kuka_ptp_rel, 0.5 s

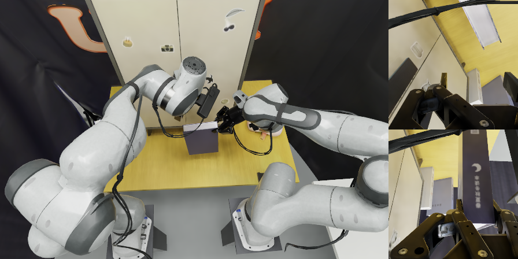R joints 61 -44 -64 -162 8 143 -91, 359 -128 403, 0 70 -71, -100 0 0, 37. L joints -11 -20 -28 -133 4 121 -100, 391 5 510, 21 12 -97, -86 50 -13, 76. Camera -154 -5 1313, 49 -3 -87, -7 -100 -1

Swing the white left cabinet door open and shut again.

R: GRIP(0.0)
L: PTP_REL {A1 -1.52, A2 -3.81, A3 1.88, A4 -2.84, A5 6.73, A6 5.48, A7 15.14}
L: GRIP(57.0)
